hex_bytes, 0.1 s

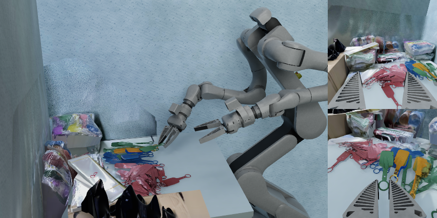R -4 840 1785, -52 63 -58, -76 -2 65, 28. L 148 658 1488, -93 37 -9, -8 2 100, 119. Camera 900, 0 34 94, 100 0 0

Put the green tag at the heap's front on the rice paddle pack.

81980B7F2800800800D1D800800800800800800024
